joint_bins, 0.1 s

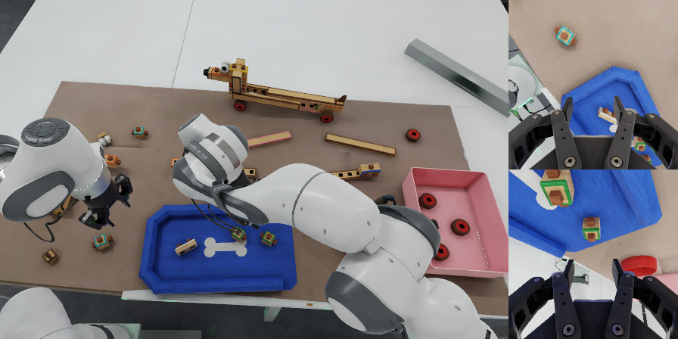R joints 52 33 -5 -79 -2 72 -10, 350 -15 115, -36 -53 -77, 85 -53 -3, 55. L joints -52 -54 29 -151 24 100 -99, 303 350 203, 0 -1 -100, 90 -44 0, 58. Camera 0 -1 975, 51 1 -86, 6 -100 2

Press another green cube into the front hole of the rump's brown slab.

129 129 128 127 127 129 127 160 128 128 128 128 128 128 128 168
